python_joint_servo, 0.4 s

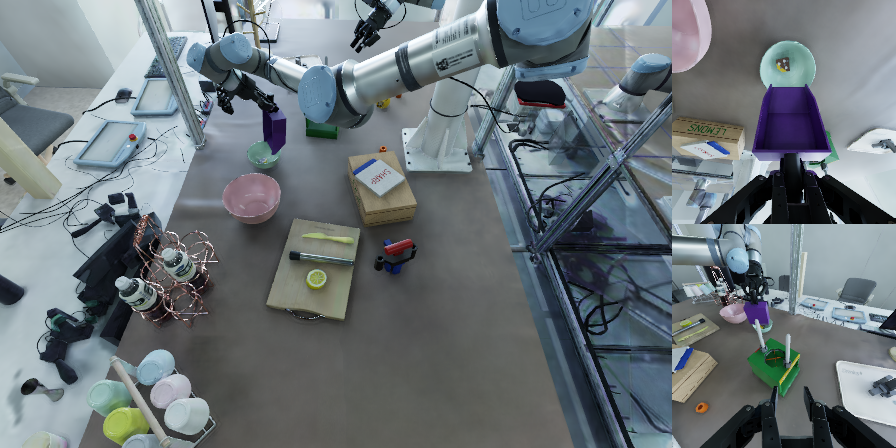R joints 12 -110 143 -52 62 49, 340 -287 291, 63 33 -71, 46 -89 -1, 42. L joints -57 -169 -36 -56 -162 -38, 636 49 242, -58 -30 -75, 46 -89 0, 23. Camera 397 1114 1000, 1 -59 -81, -100 -2 1
right.servo_j([0.208, -1.921, 2.501, -0.899, 1.074, 0.854])
right.gripper.move(0.042)
left.servo_j([-0.990, -2.948, -0.624, -0.985, -2.824, -0.655])
left.gripper.move(0.023)

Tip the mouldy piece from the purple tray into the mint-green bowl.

left.servo_j([-0.931, -2.782, -0.981, -1.255, -2.657, -1.100])
left.gripper.move(0.000)
